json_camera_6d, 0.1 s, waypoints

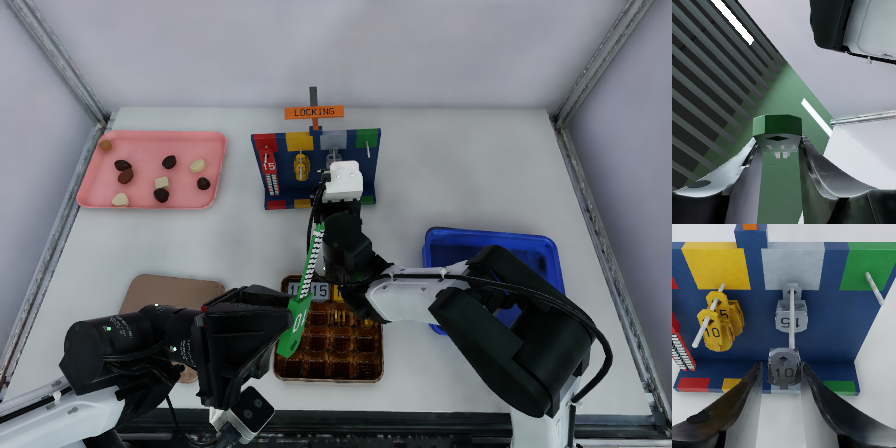R -4 -70 722, -8 -86 51, 100 -7 4, 23. L -42 89 362, 91 2 -42, 41 -20 89, 26. Camera 737, 0 -49 -87
{"right": {"position": [-0.004, -0.070, 0.722], "rotation": [-0.001, -0.507, -0.862, 0.997, -0.072, 0.041], "gripper": 0.023}, "left": {"position": [-0.042, 0.089, 0.362], "rotation": [0.067, 0.980, 0.185, 0.413, -0.196, 0.889], "gripper": 0.026}}

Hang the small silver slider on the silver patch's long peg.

{"right": {"position": [0.000, -0.071, 0.729], "rotation": [-0.004, -0.512, -0.859, 0.998, -0.058, 0.031], "gripper": 0.012}, "left": {"position": [-0.042, 0.089, 0.363], "rotation": [0.063, 0.982, 0.179, 0.414, -0.189, 0.890], "gripper": 0.000}}
